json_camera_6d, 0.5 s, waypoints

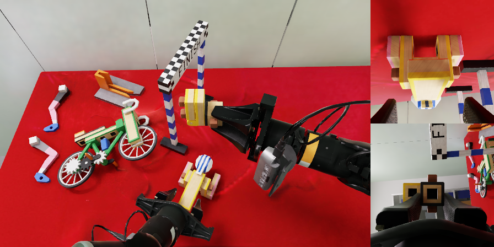R 60 -6 451, -90 -31 32, 8 60 80, 31. L -1 172 584, 31 -20 93, -91 -36 23, 52. Camera 693, -4 -52 -85
{"right": {"position": [0.060, -0.006, 0.451], "rotation": [0.434, -0.741, 0.512, 0.076, 0.597, 0.799], "gripper": 0.031}, "left": {"position": [-0.001, 0.172, 0.584], "rotation": [-0.284, 0.914, 0.291, -0.906, -0.355, 0.231], "gripper": 0.052}}

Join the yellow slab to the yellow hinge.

{"right": {"position": [0.060, -0.006, 0.451], "rotation": [0.428, -0.744, 0.513, 0.078, 0.596, 0.799], "gripper": 0.000}, "left": {"position": [0.011, 0.166, 0.615], "rotation": [-0.271, 0.917, 0.294, -0.903, -0.348, 0.251], "gripper": 0.053}}
